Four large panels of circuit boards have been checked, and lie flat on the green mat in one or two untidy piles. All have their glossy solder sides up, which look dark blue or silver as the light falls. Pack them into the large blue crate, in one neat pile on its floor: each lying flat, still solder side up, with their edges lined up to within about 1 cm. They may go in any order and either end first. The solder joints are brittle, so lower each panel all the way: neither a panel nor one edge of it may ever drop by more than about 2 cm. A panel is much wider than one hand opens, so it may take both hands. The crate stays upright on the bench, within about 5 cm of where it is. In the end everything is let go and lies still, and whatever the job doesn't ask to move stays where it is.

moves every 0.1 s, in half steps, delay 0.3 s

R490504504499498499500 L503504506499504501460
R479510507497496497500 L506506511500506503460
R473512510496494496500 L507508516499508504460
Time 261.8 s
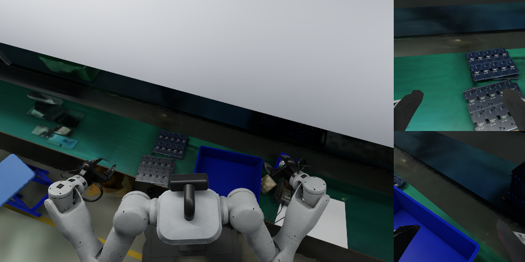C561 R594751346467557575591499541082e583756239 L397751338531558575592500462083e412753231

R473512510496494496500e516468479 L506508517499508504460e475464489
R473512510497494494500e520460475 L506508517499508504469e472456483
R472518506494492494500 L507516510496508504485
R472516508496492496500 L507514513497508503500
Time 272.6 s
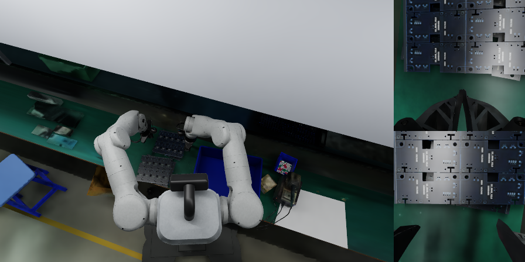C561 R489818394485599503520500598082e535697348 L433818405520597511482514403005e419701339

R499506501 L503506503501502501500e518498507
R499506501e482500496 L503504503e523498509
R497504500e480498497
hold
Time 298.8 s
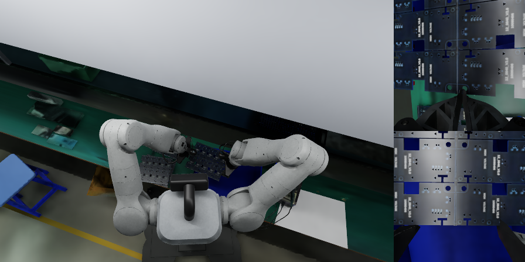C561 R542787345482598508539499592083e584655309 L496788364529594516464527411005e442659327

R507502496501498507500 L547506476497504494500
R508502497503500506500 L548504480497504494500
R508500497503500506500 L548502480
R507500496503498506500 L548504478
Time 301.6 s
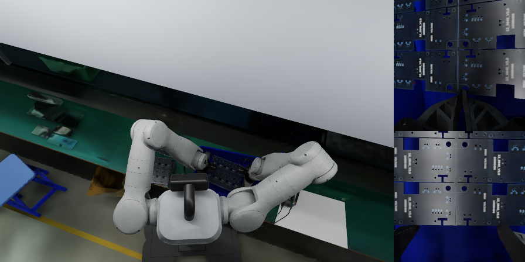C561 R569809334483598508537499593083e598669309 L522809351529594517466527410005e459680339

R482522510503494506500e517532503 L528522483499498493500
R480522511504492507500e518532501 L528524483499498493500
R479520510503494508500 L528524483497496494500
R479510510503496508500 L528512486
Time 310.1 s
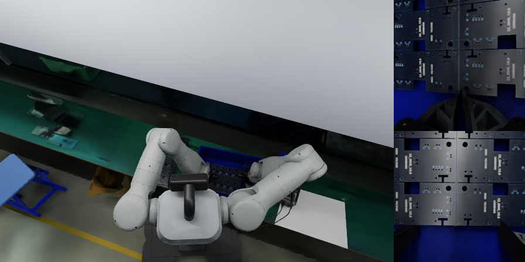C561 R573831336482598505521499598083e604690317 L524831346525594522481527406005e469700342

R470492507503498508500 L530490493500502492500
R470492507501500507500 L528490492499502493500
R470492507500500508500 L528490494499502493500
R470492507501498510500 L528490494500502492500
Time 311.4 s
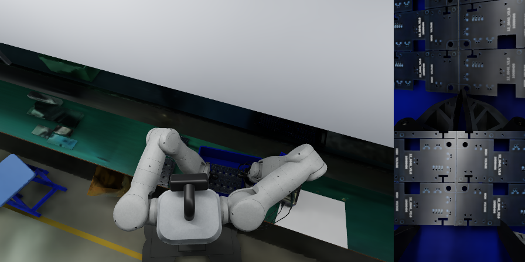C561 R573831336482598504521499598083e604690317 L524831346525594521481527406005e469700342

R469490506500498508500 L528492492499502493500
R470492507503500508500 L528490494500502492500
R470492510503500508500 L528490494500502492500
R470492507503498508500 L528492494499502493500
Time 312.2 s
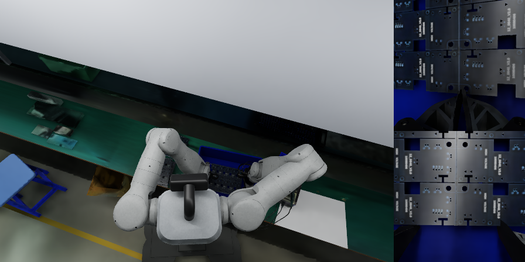C561 R573831336482598504521500598083e604690317 L524831346525594521481527406005e469700342

R470492507501500507500 L528490492500504492500
R470492507501500507500 L528490494500502492500
R470490507503498508500 L527492493499502493500
R469490508503498508500 L527492493499502493500
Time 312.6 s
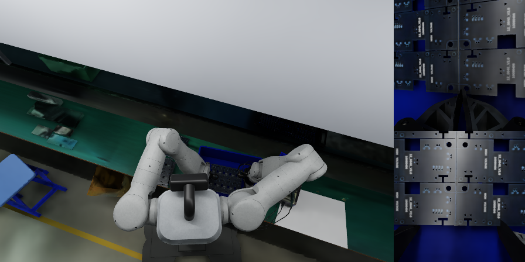C561 R573831336482598504521500598083e604690317 L524831346525594521480527406005e469700342

R469492508503498508500 L527490493499502493500
R469492508503498508500 L527490493499502493500
R469492508503498508500 L527490493500502494500
R469490508503498508500 L528490494501502493500
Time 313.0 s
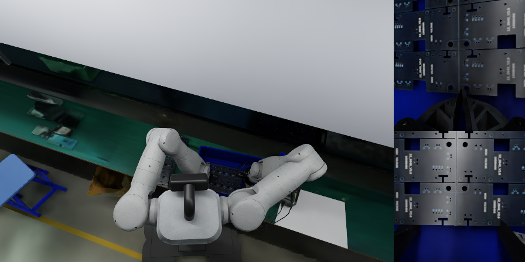C561 R573831336482598504521500598083e604690317 L524831345525594521480527406005e469700342

R469490508503498508500 L528492494499502493500
R469492508503498508500 L527492493499502493500
R469492508501498510500 L527490493499502493500
R469492508501498510500 L527490493501502493500
R469490508503498508500 L527490493501502493500
R469490508503498508500 L527492493499502493500
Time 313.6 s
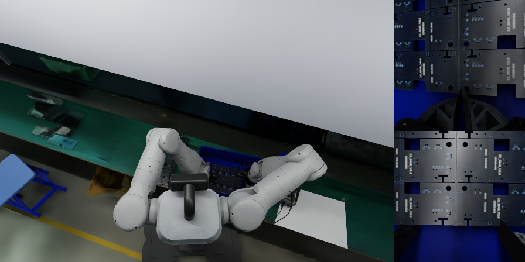C561 R573831336482598504521500598083e604690317 L524831346525594521480526406005e469700342

R470492507503498508500 L527492493499502493500
R470492507503498508500 L528490494499502493500
R470492507503498508500 L527490493499502493500
R470492507501500507500 L527490493499502493500
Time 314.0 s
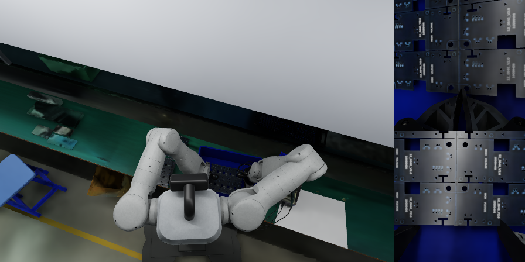C561 R573831336482598504521500598083e604690317 L524831346525594522480527406005e469700342

R469492508501498507500 L528492494499500493500
R469494511503496508500 L527494496501500493500
R479496510501498507500 L520498497500500494500
R487498507501498504500 L513500496500500497500
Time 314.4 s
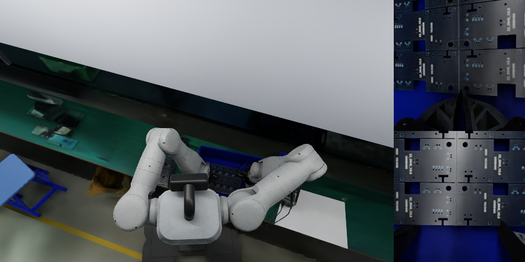C561 R573831336482598504521500598083e604690317 L524831345525594521480526406005e469700342

R493498504501498501500 L507500499
R499500504500500500500 L501502499500500500500
R504500501499500496500 L496502499500500506500
R511500500499500493500 L490502501501500510500
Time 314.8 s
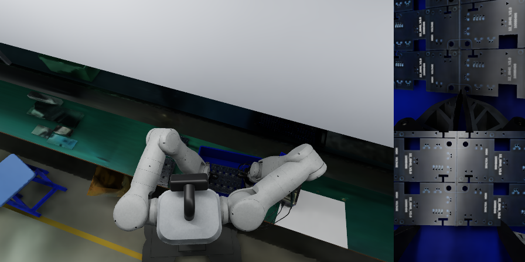C561 R573831336482598504520500598083e603691317 L524832346525594522481527405005e469701342

R506488500 L490492501501500507500
R501478501 L493480501
R499458496500508500500 L500456508501506501500
R497442489500514500500 L503440517503514500500
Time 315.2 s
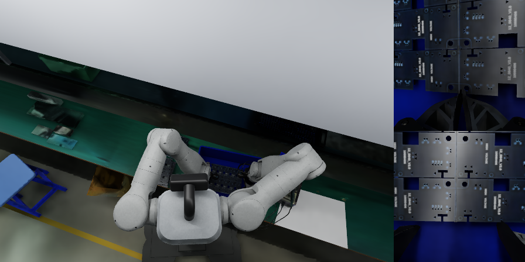C561 R574831336485599504520499598083e603689318 L523832346522595522481527406004e470700342

R482414490500518500500e505432442 L494412534503520500500
R472394494500522500500e495416432 L483392542503520500500e439410490
R453388510503518503500 L469382554504514499500e419406484
R449392517503510500500 L457386548501510499500
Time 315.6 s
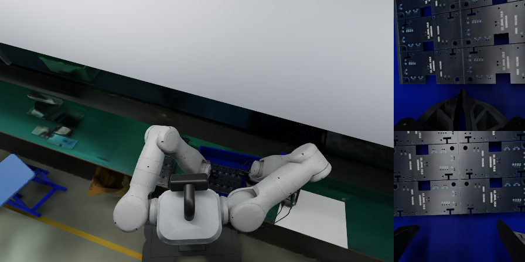C561 R574822334486599504527500596083e602681313 L523823346523595520473525407004e467692341

R440398525 L445392546
R435402534 L436396546503500500500
R425410541e487472470 L423404545500496500500e413434454
R419418543e493486484 L418410548501496501500e408446450
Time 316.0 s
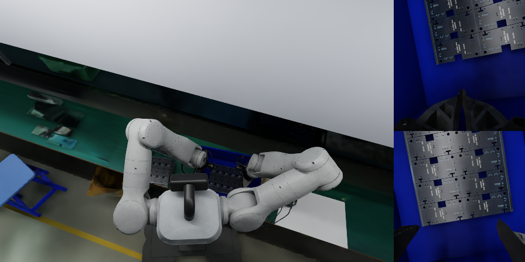C561 R565800335486599505538500592083e599666302 L516802353525596516463525410004e454674337

R408426543503496503500 L411420546500494500500
R406430542501494501500 L408426543
R433462529501494501500 L429456534501496501500
R460490520e493506527 L459484521
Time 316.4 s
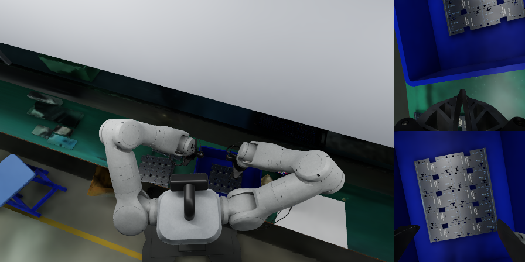C561 R550783342486599506538500592083e595660298 L500784360524596515463523410004e438661328

R472502511e497510528 L470500513500498500500e475506497
R470500513 L470500513e472508497
R472502514500498500500 L470502513499496499500
R473502513 L472502511
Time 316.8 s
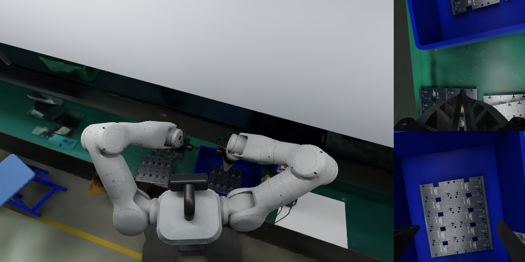C561 R538777347486599506536500593083e591658303 L488777365523596515464522409004e429657321

R473502513500498500500 L469502511499496501500
R473500513 L470500510
R473502513500498500500 L473502513
R473506513501496499500 L472504511500496500500
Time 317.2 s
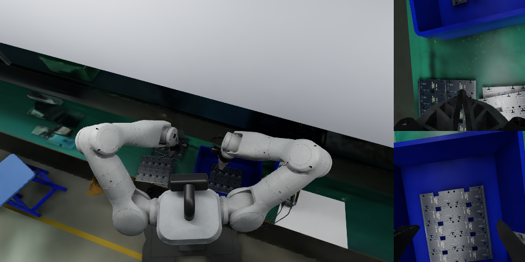C561 R533777349486599505535500594083e589659308 L482778367523596514466521408004e424658320

R473508513 L470506510
R472508514500496500500e487510527 L470506510
R472506514e487512527 L470506510500496500500
R472506514 L472506508
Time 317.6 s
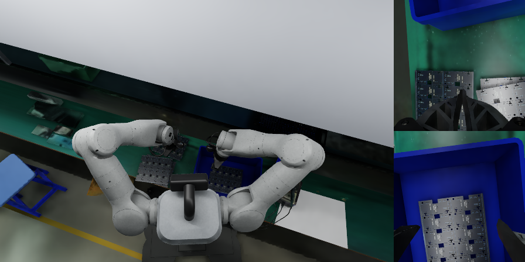C561 R528778351486599505533499594083e585659313 L477779368523596514467521408004e422659320

R472508511501498501500 L472508508500496500500e477512497
R472508511501496501500 L470508510e476512498
R480504508 L480506506499496501500
R479504510 L482504504
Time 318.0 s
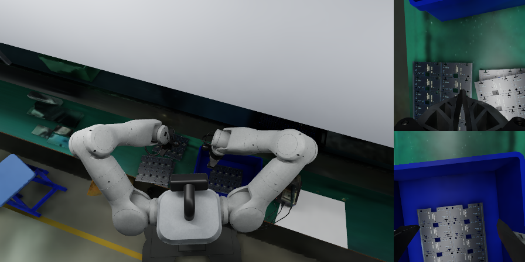C561 R523780353486599505532499595083e582661318 L471780370522596514469521407004e419660319

R473506510499498501500 L475506506500496500500
R470508510 L469508506
R470508510500496500500 L469508506500496500500
R470508510 L470508507500494500500
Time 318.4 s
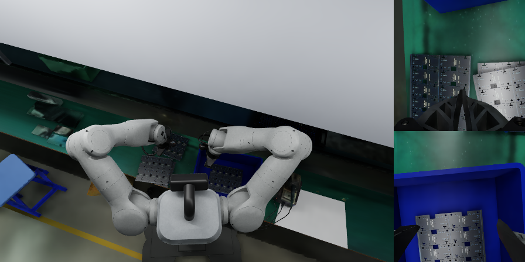C561 R519781355486599505530499595083e578661322 L467781370522597514470520407004e416661319

R469506511500496503500 L470506507
R469506511 L472506506499496501500
R470508510500496500500 L470508507
R479504507 L480506506e482510496
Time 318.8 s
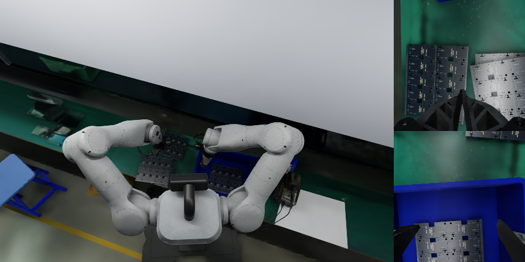C561 R513783356486599505528499596083e573663326 L461783371521597514473519406004e414662318

R479506507e493512513 L479508501500496500500e477512494
R475508506501498501500e490514516 L477508500
R469510503 L472510500500496500500
R469510506499496501500 L470510501500494500500
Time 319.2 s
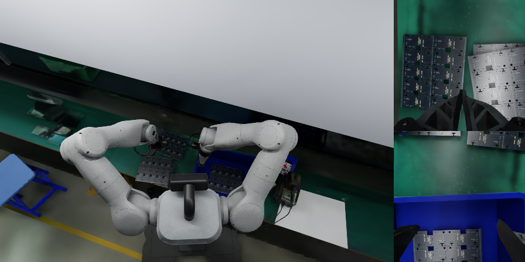C561 R509784358486599504526499597083e570664329 L456785372521597513474519405004e411664317

R470510507 L470510501
R470510507501496501500 L470510501499496501500
R469510506 L470510501
R469508506499498501500 L470510501500496500500
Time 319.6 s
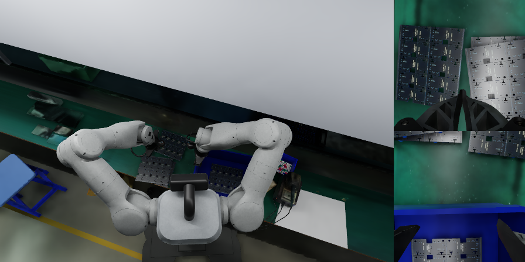C561 R504787359486599504524500597083e566666333 L451787371520597514477518405004e408665316

R477506503 L480508500
R480508500499498501500 L480508500
R476510498 L477510497500498500500
R472512500501496501500 L472514497499494501500
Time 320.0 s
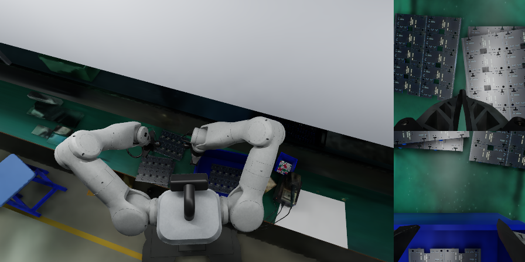C561 R499789360486599504522499598083e562668335 L445789371520597513479518404004e406666315

R469514500 L473514496
R472514500 L473514496e479516493
R470512498499496501500 L473514496500496500500e477516491
R470512498 L473514496
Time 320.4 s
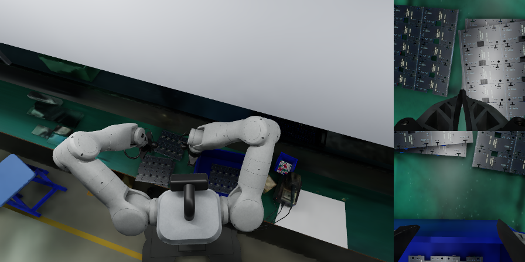C561 R495791359486599504520499598083e559670337 L441791370519597513480517403004e404667315

R470514498 L472514494500496500500
R480508500e493516510 L482510499
R482510499501498501500e493516510 L483512497499496501500
R479514498 L480516494
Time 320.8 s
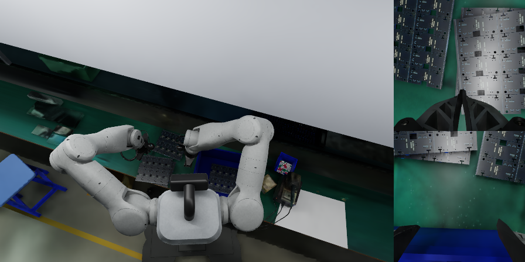C561 R491794359486599503518500598083e554673340 L436794369519597513482517403004e401670313

R475518494499496501500 L477520491
R472518494 L477520491500498500500
R473518496 L476518493499496499500
R475518494501498501500 L476518493
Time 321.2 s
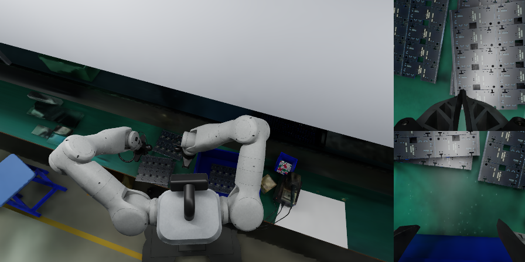C561 R488797359486599503517499599083e552676342 L432796368518597513483516403004e400671313

R475516494 L476520493
R473516493499498501500 L476520490499496501500
R480510497 L483514494
R482514496 L484514496e487514496
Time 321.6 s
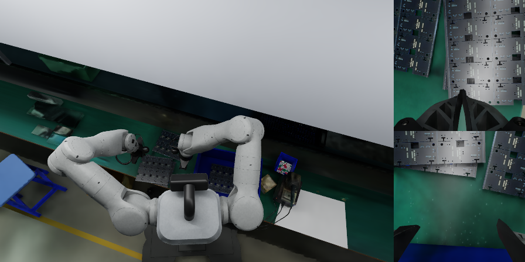C561 R483801357486599503515499599083e548679344 L428801366519597513485516402004e398673312

R480518494 L482518496e486516494
R477520491499498501500 L482522493
R476520493 L480522491
R475520494 L479522490500496500500
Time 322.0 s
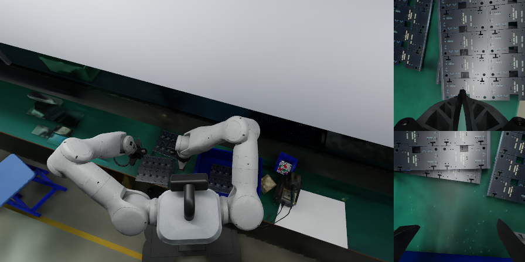C561 R480804357486599503514499599083e545682345 L425803365518598512486515402004e396675312

R476520493501498501500 L477522491
R476520493 L480522491
R477520491 L480522491
R482514496e472500497 L486516494
